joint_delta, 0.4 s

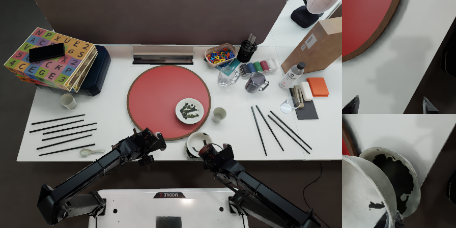R joints 44 59 39 -44 13 112, 198 -161 102, 44 14 -89, -84 -29 -46, 6. L joints -48 82 66 -56 -12 24, 229 98 136, 31 -9 -95, -90 -35 -26, 57. Camera 3 1 1024, 39 -2 -92, -2 -100 1

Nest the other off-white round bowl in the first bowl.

R498501499502491495494 L501502498500499501501
